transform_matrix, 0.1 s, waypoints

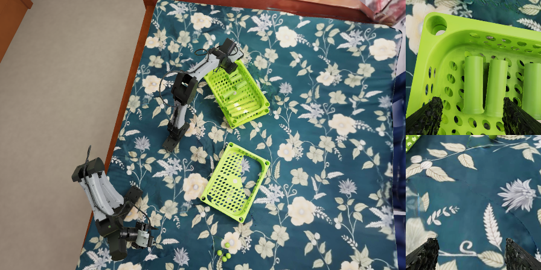R 229 -244 153, 70 32 -64, 42 -91 2, 55. L 66 718 165, 20 50 -84, 94 -35 2, 51. Camera 334 4 1265, -16 24 -96, 84 55 0
right matrix: 0.574 0.421 0.703 0.229 0.279 -0.907 0.315 -0.244 0.770 0.015 -0.638 0.153; gripper: 0.055
left matrix: 0.284 0.938 0.197 0.066 0.796 -0.345 0.497 0.718 0.535 0.016 -0.845 0.165; gripper: 0.051

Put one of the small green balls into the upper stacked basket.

right matrix: 0.573 0.425 0.701 0.229 0.277 -0.905 0.322 -0.245 0.772 0.010 -0.636 0.153
left matrix: 0.272 0.943 0.192 0.063 0.781 -0.333 0.529 0.719 0.563 0.006 -0.827 0.189; gripper: 0.052
